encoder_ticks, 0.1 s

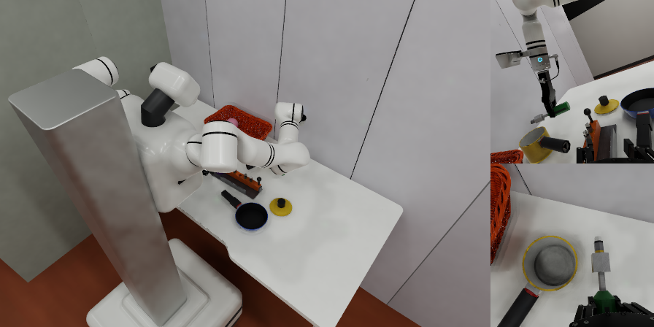R joints 50 101 -103 -65 -139 -82 193, 438 -179 76, 22 8 -97, 26 -96 -2, 28. L joints 7 -103 -44 -61 26 -55 174, 224 33 99, 40 -90 -20, -86 -29 -41, 45. Camera -392 -618 1027, 55 43 -72, 62 -79 0
2612,3196,881,1313,464,1115,4248,28,2124,876,1550,1359,2338,1426,4030,45

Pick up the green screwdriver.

2674,3220,899,1275,447,1019,4412,0,2151,996,1552,1238,2316,1441,3951,47
